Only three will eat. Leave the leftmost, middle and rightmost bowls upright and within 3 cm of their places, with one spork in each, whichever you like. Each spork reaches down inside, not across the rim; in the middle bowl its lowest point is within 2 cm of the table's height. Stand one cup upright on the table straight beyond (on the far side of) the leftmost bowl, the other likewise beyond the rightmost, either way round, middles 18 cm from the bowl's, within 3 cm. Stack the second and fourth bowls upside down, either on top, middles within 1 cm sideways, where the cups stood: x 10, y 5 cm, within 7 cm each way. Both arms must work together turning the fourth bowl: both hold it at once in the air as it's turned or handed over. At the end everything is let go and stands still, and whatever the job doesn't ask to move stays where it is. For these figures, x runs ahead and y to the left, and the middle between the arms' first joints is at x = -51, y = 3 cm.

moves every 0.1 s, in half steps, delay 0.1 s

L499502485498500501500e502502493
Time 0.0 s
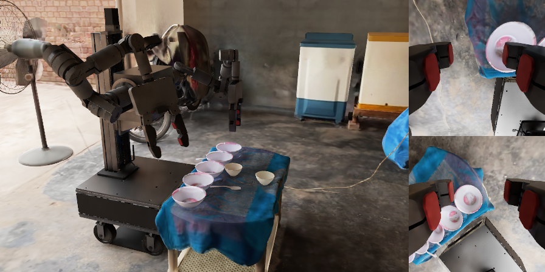C520 R468641594528595487415518450106e386558568 L549683790501600498465498407106e533620837

L500512447493500505500e505506477
L501520396484502510500e507512453
L500526351479504514500e509516431
L498530322479504514500e507514413
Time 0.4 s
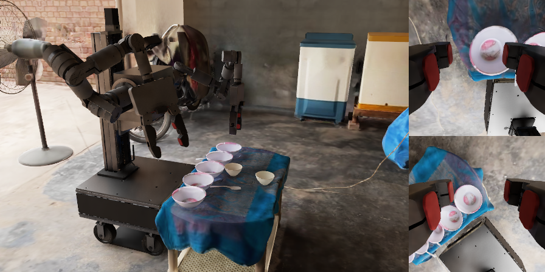C520 R467641594528595487415518450106e386558568 L549685774496599489464489407106e534622830

L497534306479504512500e501512402
L495536307481506511500e496512399
L493538320482506509500e490508402
L492536339487504505500e485506410
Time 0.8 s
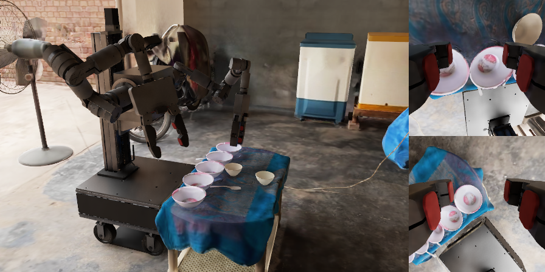C520 R467641594528595487415518450106e386558568 L548692735487596475462472412106e534624810

L491534367490504501500e483502421
L492528401494504500500e486502441
L495518444e490500465
L500510481e496502489
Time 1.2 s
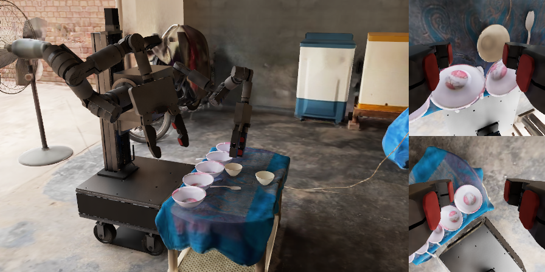C520 R467641594528595487415518450106e386558568 L546697709484594469459465416106e531624795

L502504499
L501504504
L501504504
L501504504
hold
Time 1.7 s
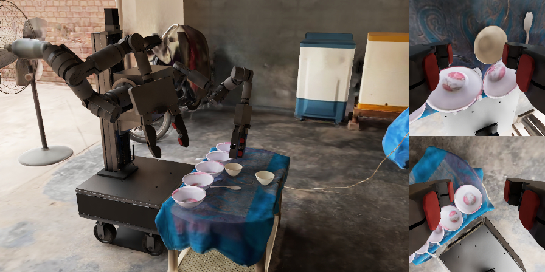C520 R467641594528595487415518450106e386558568 L546698708485594469459465415106e531624794

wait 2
L499512498500500500479
L499524496500500500479
L499520496500500500515
L501520497500500500481
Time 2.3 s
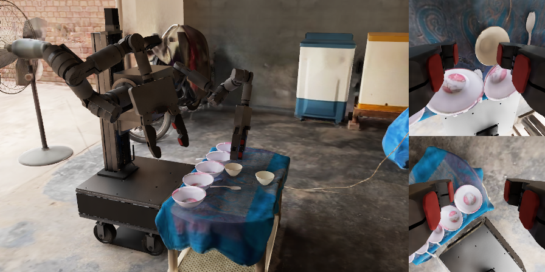C520 R467641594528595487415518450106e386558568 L546701707485594469460465415087e530625794

L501526496498500501486
L501518497499500498526
L499518496500500500489
L498522494500500500505
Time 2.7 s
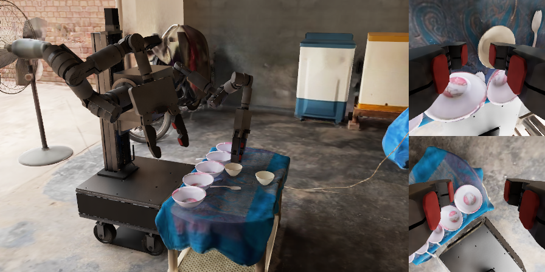C520 R467641594528595487415518450106e386558568 L546705707485594469459466415054e530628794

L501514496500500500511
L499516496500500500490
L495520493500500500509
L498514494
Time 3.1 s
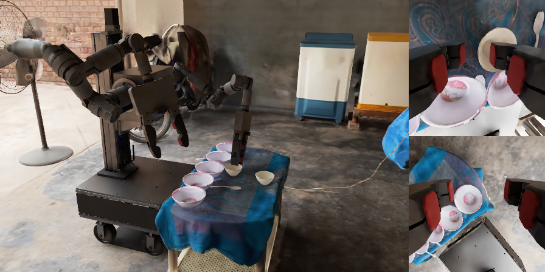C520 R467641594528595487415518450106e386558568 L546708706485594469460465415058e529629794

L499514496500500500490
L498516494
L497510497500500500492
L497504499500500500463
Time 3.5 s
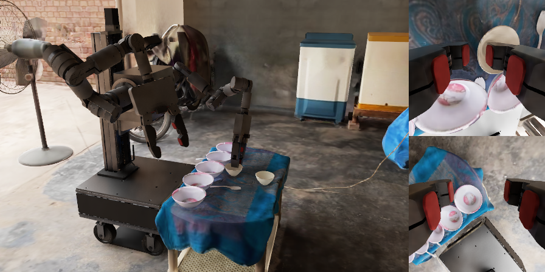C520 R467641594528595487415518450106e386558568 L546711705485594469460465415033e528631794

L500500500500500500484
hold
hold
hold
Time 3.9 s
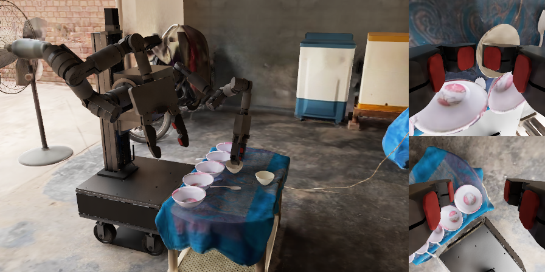C520 R467641594528595487415518450106e386558568 L546712705485594469460465415002e528631794

hold
L500494500
L500488500
L500482500
L500474500
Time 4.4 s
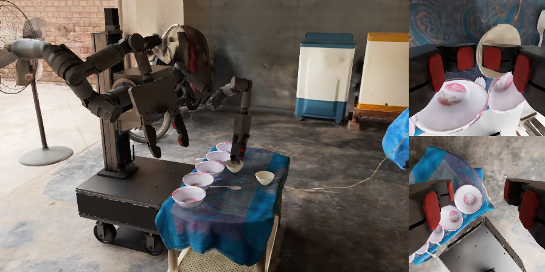C520 R467641594528595487415518450106e386558568 L546711705485594469459466415002e528631794

L500482500
L500482500
L500476500
L498484501
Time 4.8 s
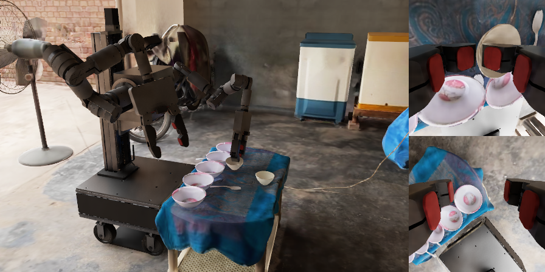C520 R467641594528595487415518450106e386558568 L546707705485594469459466415002e529628793

L500494500
hold
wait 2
L517506519499496503499e504506518
L560516572494486506499e511522562
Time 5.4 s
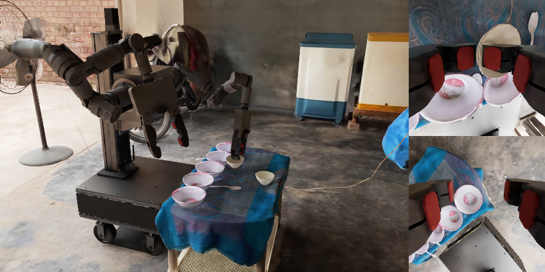C520 R467641594528595487415518450106e386558568 L546704705485594468459465416002e530628795

L611526639490476508499e514536616
L640530696487468507499e505538651
L640520722488464502499e492530658
L615510705492468496499e484518635
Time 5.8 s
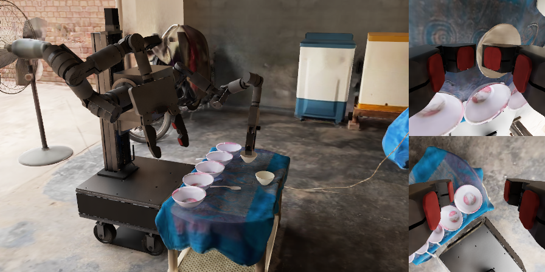C520 R467641594528595487415518450106e386558568 L569709736488590459477457413002e531633816

L570500637496480495499e484508586
L526498556499494496499e491502535
L504500511
L500500500
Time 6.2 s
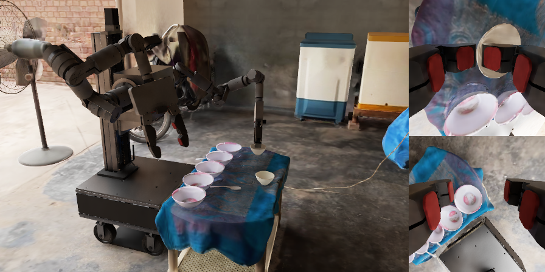C520 R467641594528595487415518450106e386558568 L582709760495589455487455412002e529635833

hold
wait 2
L500512500
L500522500499498498499
L500520500
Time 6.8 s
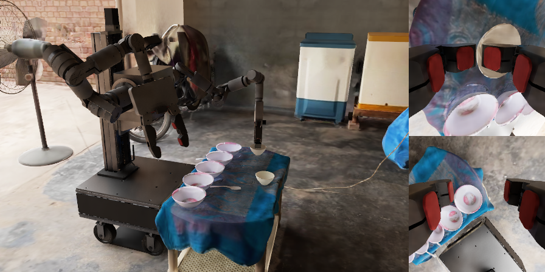C520 R467641594528595487415518450106e386558568 L582710759496589455486455412002e528636833

L499514503
L501498504500500500519
L502486506500500500519
L501480510500500500533
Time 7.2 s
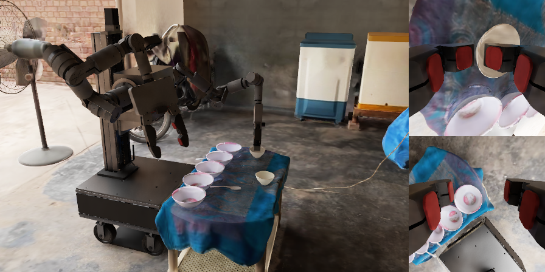C520 R467641594528595487415518450106e386558568 L582713760496589455486455412015e527638834

L500478513500500500513
L500476513500500500512
L502476512500500500523
L502474512500500500540
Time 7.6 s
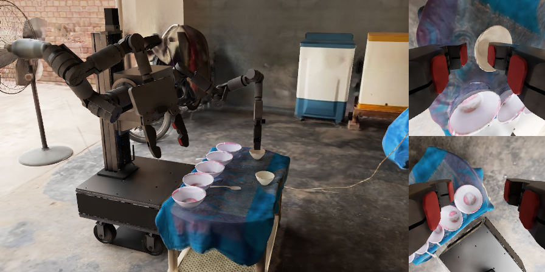C520 R467641594528595487415518450106e386558568 L582708762496589455486455412040e528636835

L501474515500500500540
L501486508501500502534
L501484502500500500536
L500474500500500500513
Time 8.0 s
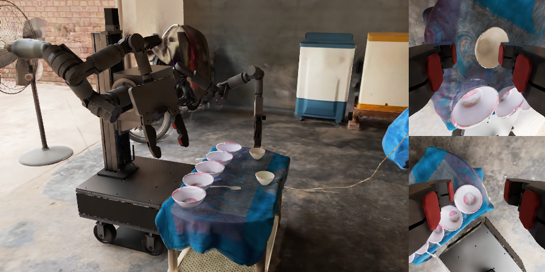C520 R467641594528595487415518450106e386558568 L582704764496589455486455412102e529633836

L498480501
L500480500
L500476500
L500482500
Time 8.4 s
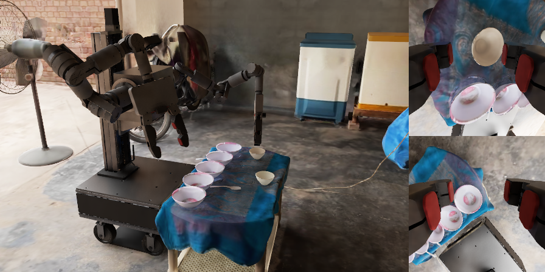C520 R467641594528595487415518450106e386558568 L582699764496589455486455412106e530631835

L502480499
L500474500
L500480500
L500492500
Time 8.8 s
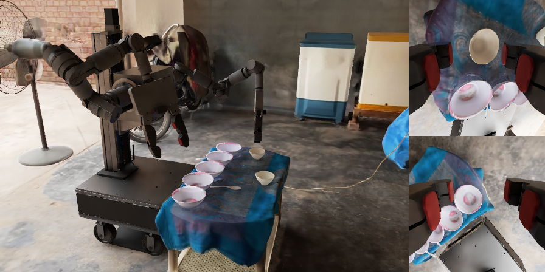C520 R467641594528595487415518450106e386558568 L583694764496589455486455412106e531628835

hold
hold
hold
R505500502e507498502
R522500507499494503500e524490508
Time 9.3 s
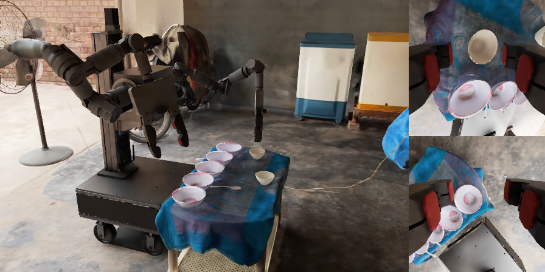C520 R467642594527595487415517450106e387557568 L583693764496589455486455412106e531627835

R543502514498488507500e550480516
R566506525497482510500e577474526
R587516535498478511500e599478535
R603532546496472512500e620486544
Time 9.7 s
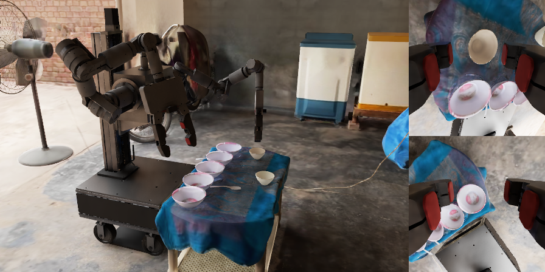C520 R478642598524596488420513442106e398554572 L583693764496589455486455412106e531627835

R614552559496468514500e636500554
R619574572496466514500e648518564
R619594583496462514500e650538574
R611614598499460515500e647556586
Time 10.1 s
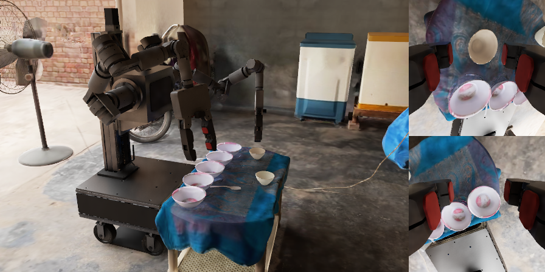C520 R502654610517598491435504424106e426555584 L583693764496589455486455412106e531627835

R596630610499460515500e635574592
R578638617500460513500e617586596
R556640620502462512500e596592596
R537632616504464511500e575590592
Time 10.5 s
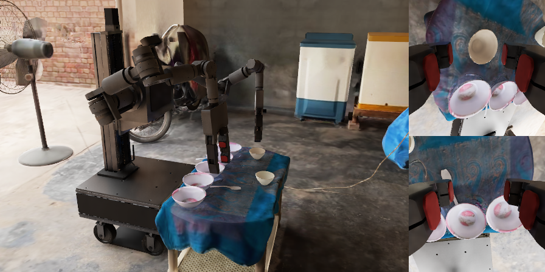C520 R522680633510599495459499409106e451570602 L583693764496589455486455412106e531627835

R519618608503468509500e555584584
R508596593503476508500e538570571
R499572570502482506500e524552555
R498542541501488504500e511530532
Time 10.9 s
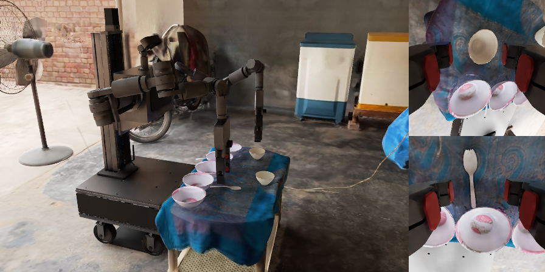C520 R526702654505600499479500402106e463585617 L583693764496589455486455412106e531627835

R500516517e504512511
R501502504
R500500500
hold
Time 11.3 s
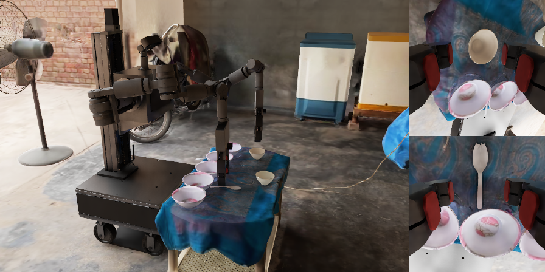C520 R526705657504600499482500402106e464589621 L583693764496589455486455412106e531627835

hold
R499512498500500500464
R501524496500500500464
R501518497500500500516
R501518496500500500471
R501524497500500500483
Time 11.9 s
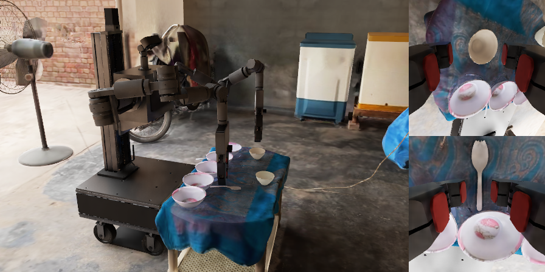C520 R526709657504600500483500402046e464591621 L583693764496589455486455412106e531627835

R501520497500500500517
R501520497500500500484e503524490
R501526497e503530490
R501518497500500500495
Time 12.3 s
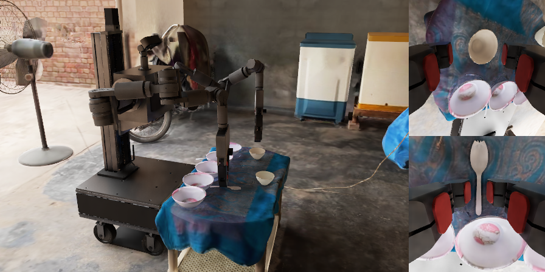C520 R527713656504600499483500401039e465594620 L583693764496589455486455412106e531627835

R501514497
R502518499500502500522
R500518500500502500491
R500514500
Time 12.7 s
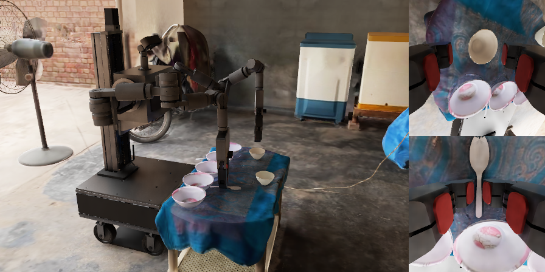C520 R526717656504600500482500402022e465597620 L583693764496589455486455412106e531627835

R500510500500500500509
R500508500500500500493
R500506500e501516496
R500504500500500500495e501518496
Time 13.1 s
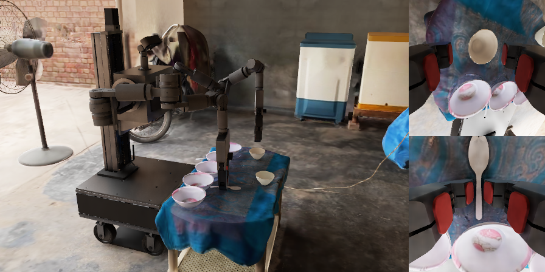C520 R527718656504600499482500402025e465598620 L583693764496589455486455412106e531627835

R500506500500500500493
R501506502
R500502500500500500494
R500502500500500500495
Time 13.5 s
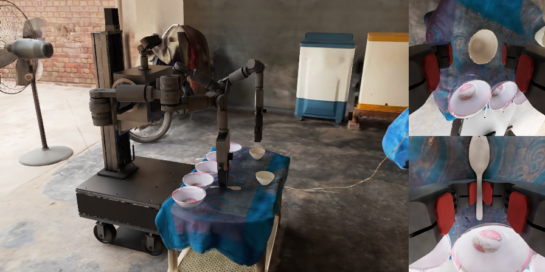C520 R527719656504600499482500402014e465600619 L583693764496589455486455412106e531627835

R500502500500500500496
R500500500500500500490
hold
hold
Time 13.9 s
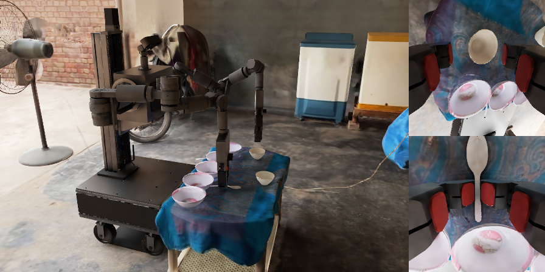C520 R527719656504600499483500402003e465600619 L583693764496589455486455412106e531627835

hold
hold
hold
R503494501
R506488500
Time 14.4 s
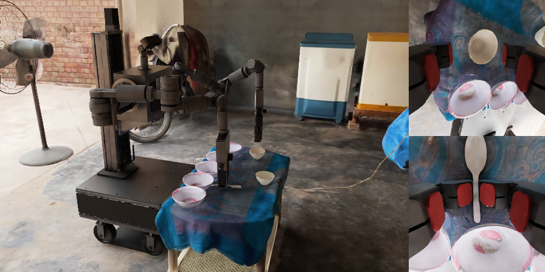C520 R527719656504600500482500402003e465600620 L583693764496589455486455412106e531627835

R511482500
R516478503
R514482504501500497498e500504506
R514484504e500504494
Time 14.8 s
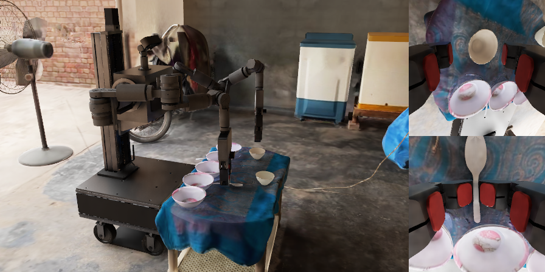C520 R529716656505600499482500402003e466599622 L583693764496589455486455412106e531627835

R516480498501500496498
R515482499
R511480500501500496498
R511476500
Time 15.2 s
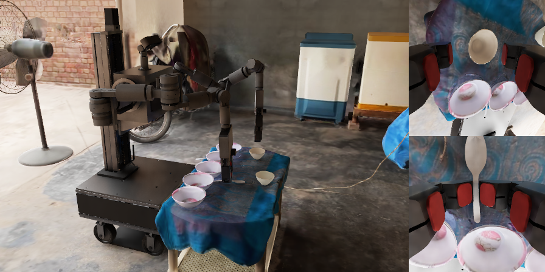C520 R532712656507600500483501402003e465599622 L583693764496589455486455412106e531627835

R509480501
R504478501
R501474502
R500480500e500500494
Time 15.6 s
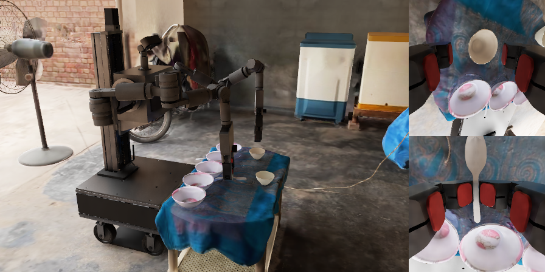C520 R534708656508600500482501402003e465596622 L583693764496589455486455412106e531627835

R500480500e499500492
R499476498
R499482498e499492490
R500480500
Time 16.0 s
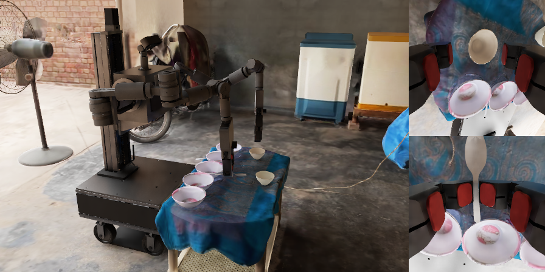C520 R533703657508600500482502402003e465595622 L583693764496589455486455412106e531627835

R501474502501500497498
R502482499e498492488
R503492497
hold
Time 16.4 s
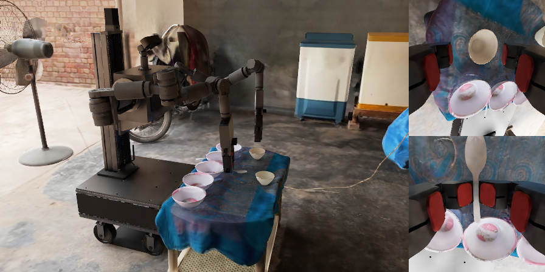C520 R534699657509600501483502402003e465593621 L583693764496589455486455412106e531627835

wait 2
R494502489501504502498e499498492
R479502465505514507498e494494466
R456502437511530513498e486488431
R431500414515544518498e475484399
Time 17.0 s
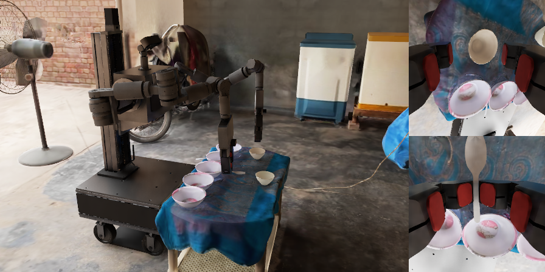C520 R530700653506600503476505403003e463593616 L583693764496589455486455412106e531627835

R406498402517554524498e460482381
R382494406521560531498e444480373
R367488420525562534498e429482372
R361478443527562533498e416484377
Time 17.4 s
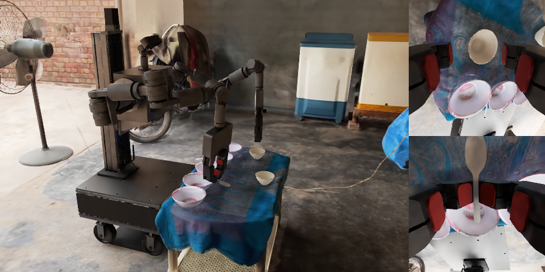C520 R510699634491598517439508421003e455589592 L583693764496589455486455412106e531627835

R365472465527558533498e411488392
R382470485523550530498e417492415
R411472495519536523498e434496441
R448480502514522514498e458498466
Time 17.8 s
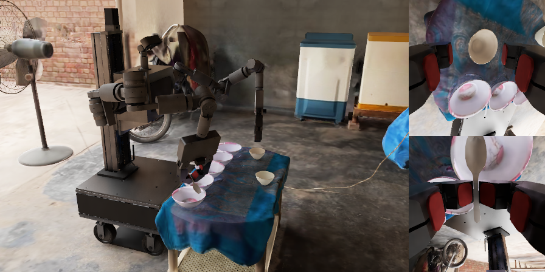C520 R483694626480590539412501452003e439587572 L583693764496589455486455412106e531627835

R479492501506508504498e482498485
R496498501
hold
hold
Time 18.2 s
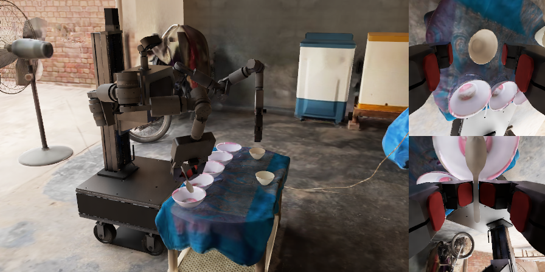C520 R479692627479587544410500457003e434587569 L583693764496589455486455412106e531627835

hold
R500512500
R500524500497500499498
R500522500
R499522498
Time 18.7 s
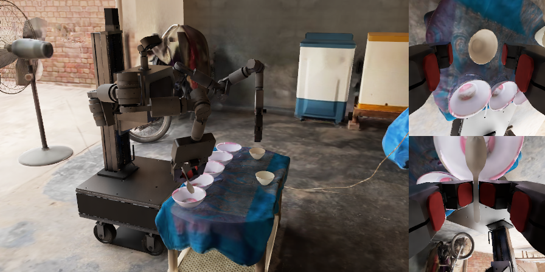C520 R479694628480588544410501457003e434587569 L583693764496589455486455412106e531627835

R500526500497500499498
R500522500
R500522500497500499498
R499526498
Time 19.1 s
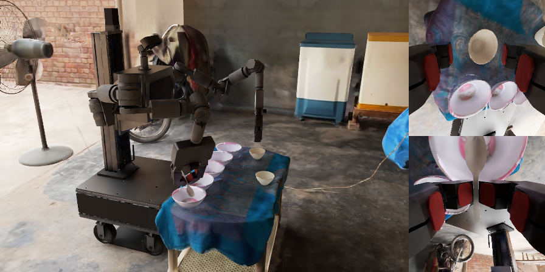C520 R479699628480588542410501457003e434589568 L583693764496589455486455412106e531627835

R499522498
R500522500497500499498
R500526500
R500518500
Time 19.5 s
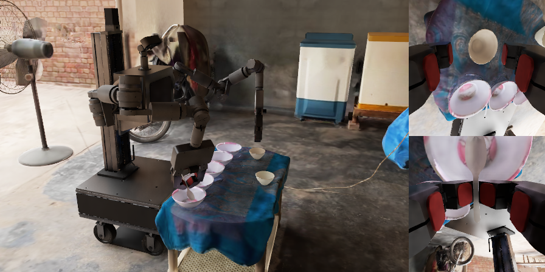C520 R479704628481589541410501457003e434590568 L583693764496589455486455412106e531627835

R500514500498500501498
R500514500
R501506497497500499523
R501498497497500499523
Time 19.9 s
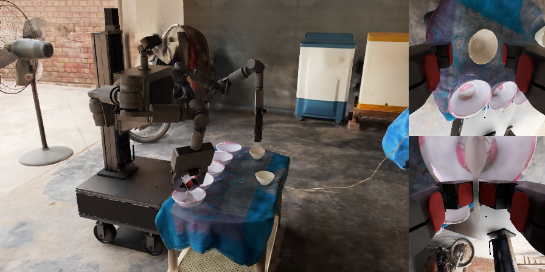C520 R479707627481590540410500457003e435591568 L583693764496589455486455412106e531627835

R502488495500500500532
R504484492
R505480490500500500522
R505476490500500500534
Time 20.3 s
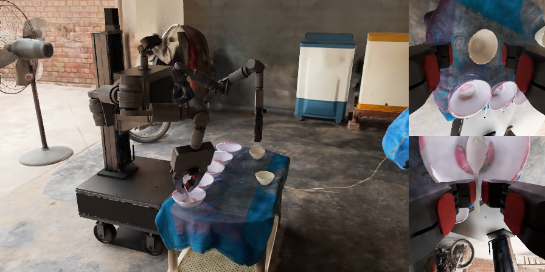C520 R479705626481590539409499458039e434590568 L583693764496589455486455412106e531627835

R505476490500500500540
R505476490500500500540
R505476490500500500526
R505474490500500500510
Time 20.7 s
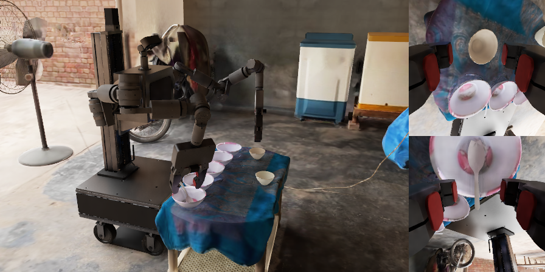C520 R480700623481590539409499458100e434588568 L583693764496589455486455412106e531627835

R502484493
R501482497
R500476500
R500482500
